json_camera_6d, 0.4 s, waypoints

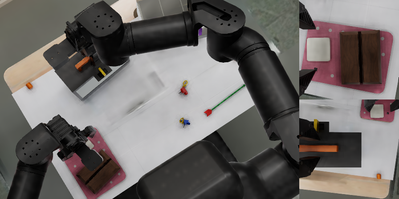R -179 -130 1174, -8 23 97, -65 -75 13, 35. L -230 148 1287, 0 16 99, -73 67 -11, 83. Camera 1338, 0 -16 -99
{"right": {"position": [-0.179, -0.130, 1.174], "rotation": [-0.753, 0.625, -0.207, -0.654, -0.746, 0.126], "gripper": 0.035}, "left": {"position": [-0.230, 0.148, 1.287], "rotation": [0.683, 0.722, -0.112, -0.730, 0.674, -0.111], "gripper": 0.083}}

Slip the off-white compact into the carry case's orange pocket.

{"right": {"position": [-0.177, -0.142, 1.126], "rotation": [-0.752, 0.625, -0.209, -0.654, -0.747, 0.117], "gripper": 0.056}, "left": {"position": [-0.230, 0.148, 1.288], "rotation": [0.684, 0.721, -0.112, -0.730, 0.675, -0.111], "gripper": 0.082}}
